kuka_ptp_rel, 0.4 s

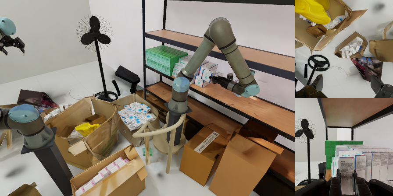R joints -37 -66 116 -53 -49 3, 110 -842 808, 98 19 -4, 19 -98 0, 21. L joints 72 -127 111 -103 -83 -15, 371 529 1087, 48 -2 -88, 2 100 -2, 87. Camera -802 60 1399, 77 -27 -57, -33 -94 0

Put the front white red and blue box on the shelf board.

R: PTP_REL {A1 -0.93, A2 0.62, A3 -0.99, A4 0.42, A5 -0.92, A6 -0.06}
R: GRIP(0.0)
